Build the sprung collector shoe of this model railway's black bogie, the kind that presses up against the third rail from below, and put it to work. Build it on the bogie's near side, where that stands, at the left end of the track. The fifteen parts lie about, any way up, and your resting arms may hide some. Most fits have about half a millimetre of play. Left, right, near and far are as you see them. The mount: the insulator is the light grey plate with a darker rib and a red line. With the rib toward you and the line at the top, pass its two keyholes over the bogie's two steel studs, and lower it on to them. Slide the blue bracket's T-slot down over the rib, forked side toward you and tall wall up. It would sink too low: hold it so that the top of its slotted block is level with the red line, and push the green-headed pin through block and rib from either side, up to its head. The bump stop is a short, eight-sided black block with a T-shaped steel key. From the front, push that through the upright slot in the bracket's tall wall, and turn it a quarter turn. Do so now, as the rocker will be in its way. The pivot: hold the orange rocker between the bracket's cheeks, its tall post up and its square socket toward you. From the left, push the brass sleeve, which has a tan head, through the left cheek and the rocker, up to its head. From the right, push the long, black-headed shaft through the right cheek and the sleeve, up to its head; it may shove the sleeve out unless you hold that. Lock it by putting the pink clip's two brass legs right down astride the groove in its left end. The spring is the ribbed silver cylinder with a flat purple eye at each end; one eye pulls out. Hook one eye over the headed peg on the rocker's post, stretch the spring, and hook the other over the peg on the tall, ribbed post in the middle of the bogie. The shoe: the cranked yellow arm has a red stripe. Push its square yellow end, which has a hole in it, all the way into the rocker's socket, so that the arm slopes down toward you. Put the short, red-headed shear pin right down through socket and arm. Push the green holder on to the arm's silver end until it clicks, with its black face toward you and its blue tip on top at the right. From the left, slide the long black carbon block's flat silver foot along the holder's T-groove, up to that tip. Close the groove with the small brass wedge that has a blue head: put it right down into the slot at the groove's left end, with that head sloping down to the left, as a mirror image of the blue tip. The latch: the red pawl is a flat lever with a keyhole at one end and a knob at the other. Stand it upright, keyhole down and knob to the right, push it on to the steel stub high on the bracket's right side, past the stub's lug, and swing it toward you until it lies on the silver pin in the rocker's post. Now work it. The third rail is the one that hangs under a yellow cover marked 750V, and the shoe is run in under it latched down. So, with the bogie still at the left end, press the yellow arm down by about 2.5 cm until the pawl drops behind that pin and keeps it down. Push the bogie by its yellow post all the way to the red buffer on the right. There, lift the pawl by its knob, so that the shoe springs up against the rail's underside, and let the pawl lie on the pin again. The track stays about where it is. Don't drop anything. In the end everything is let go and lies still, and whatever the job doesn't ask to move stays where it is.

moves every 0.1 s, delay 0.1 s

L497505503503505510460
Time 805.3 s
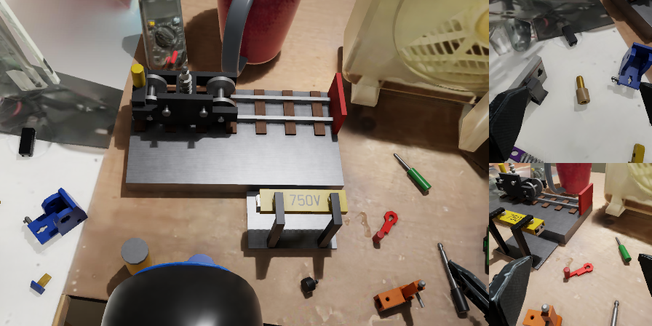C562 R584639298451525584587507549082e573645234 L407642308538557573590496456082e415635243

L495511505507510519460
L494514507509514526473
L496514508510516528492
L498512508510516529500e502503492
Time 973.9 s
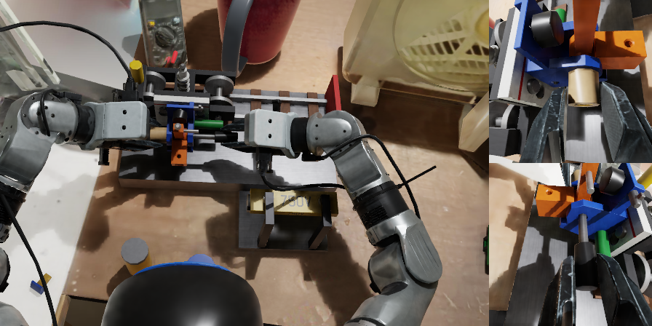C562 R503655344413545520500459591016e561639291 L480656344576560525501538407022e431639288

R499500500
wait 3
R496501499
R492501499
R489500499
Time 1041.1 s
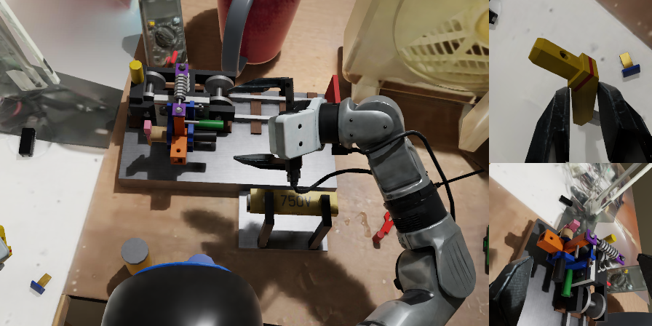C562 R505631334409538517487435575081e566632287 L430660297527580553562527427018e419627228

L515488513509488470490
L516487514509490470490
L517486514509492469490
L517484514510494469490
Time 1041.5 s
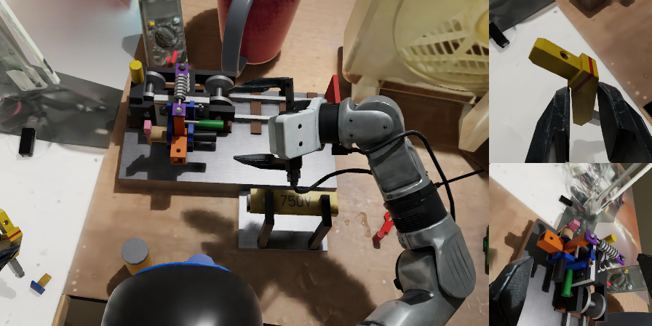C562 R505631334409538517487435575081e566632287 L436656302544560566579510439018e419632226

L518482515510497468490
L519480516509498468490
L520479515509502468490
L522478514508505468490
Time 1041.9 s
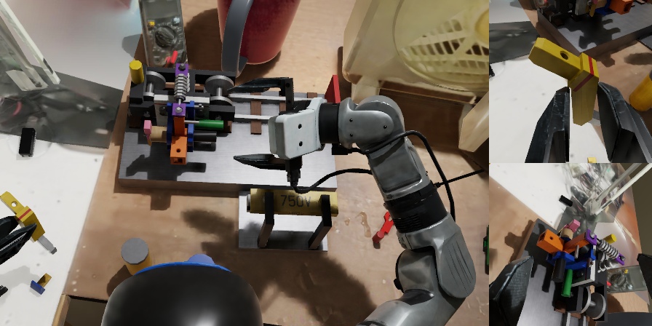C562 R505631334409538517487435575081e566632287 L442650307559533574580486442018e419639228

L525478512507510469490
L528478510506515471490
L533481506504521475490
L535485503502524479490
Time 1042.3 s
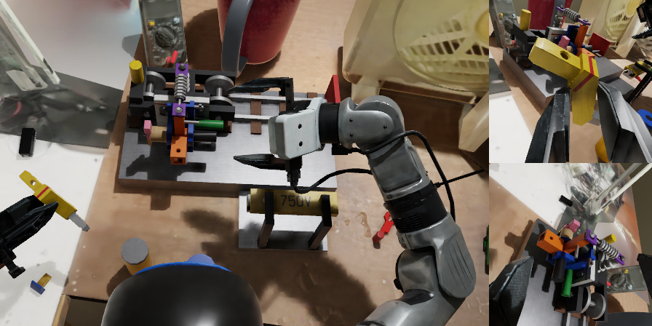C562 R505631334409538517487435575081e566632287 L452643312575502566563466430018e418643235

L537492499499527485490
L537497498498529489490
L536503498495529495490
L534509499493528498490
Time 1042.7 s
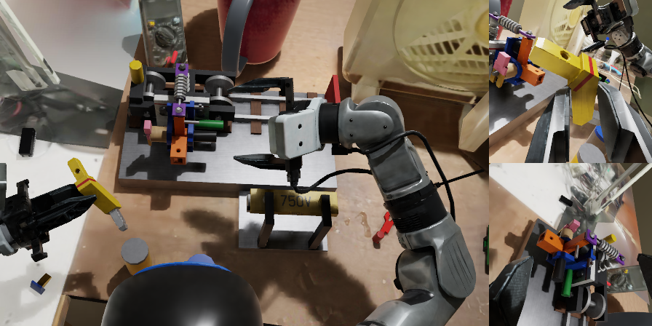C562 R505631334409538517487435575081e566632287 L466638312592487537529460413018e416644249

L535518502488527505490e510509551
L537523506486527510490
L536528510485523517490
L532531513486519522490
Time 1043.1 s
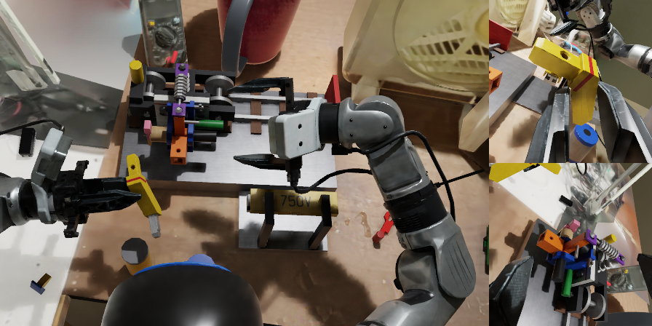C562 R505631334409538517487435575081e566632287 L480641314600493504500453412018e420646268

L522529513489513523490
L514525512492508522490
L505515508495503513490
L501505504498501506490
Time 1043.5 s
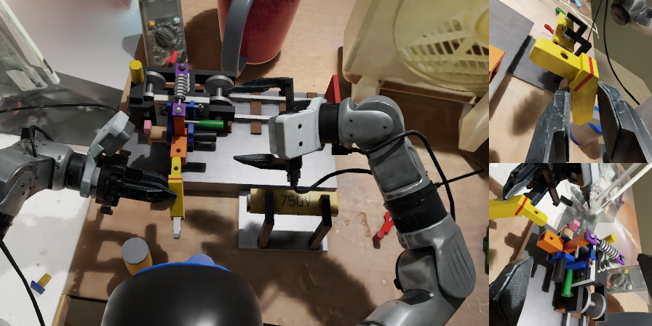C562 R505631334409538517487435575081e566632287 L489651317597518486499442419018e427643283

L499499502
L500495501
L500493501
L500493501503500499490
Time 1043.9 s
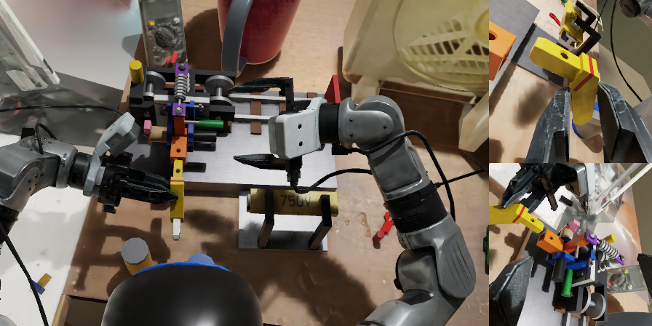C562 R505631334409538517487435575081e566632287 L489653318597521486502439421018e428642284

L500493501503500499490
L500492501503500499490
L500492501503500499490
L500492501503501499490
L500492501503501498490
L500492501503501498490
L501493501
L501493501
L501493501
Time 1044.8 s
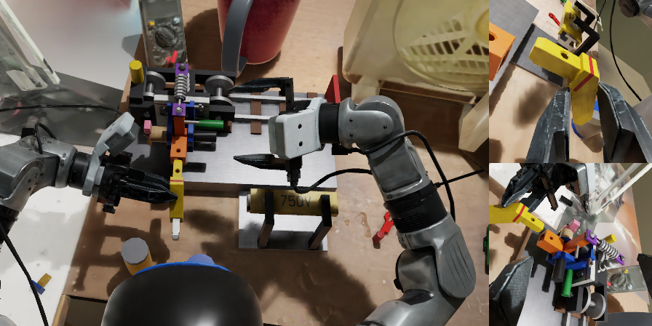C562 R505631334409538517487435575081e566632287 L489653318597521485501439420018e428642284

L501493501
L501493501
L501493501
L500493501
L500494501
L500496500
L500497500
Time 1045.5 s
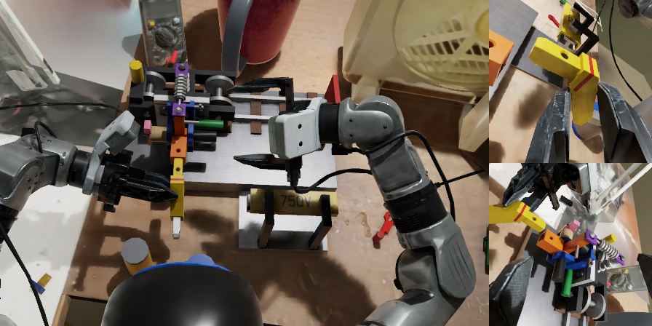C562 R505631334409538517487435575081e566632287 L489652318597521485501441420018e428642284

L500497500
L500497500
L500497500
L500498501
L500503500
L499507500
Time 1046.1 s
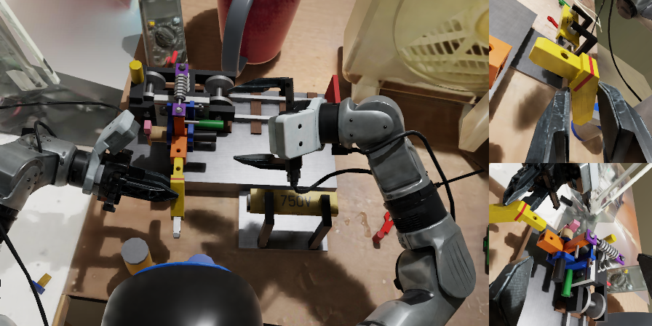C562 R505631334409538517487435575081e566632287 L489651318597520485500441419018e428642284

L499511500
L500512500500501501490
L500513500
L499514500
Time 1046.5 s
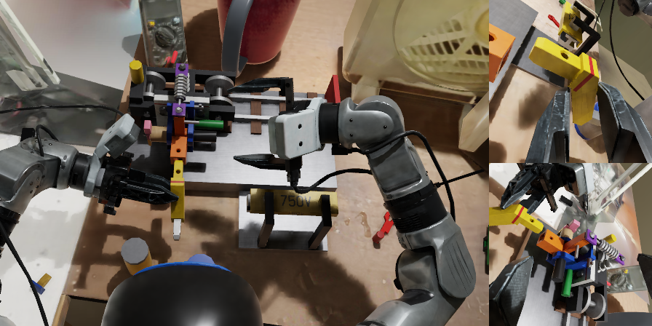C562 R505631334409538517487435575081e566632287 L489654318597520485499442419018e428643284

L499511502
L500506503
L500504505
L499502505
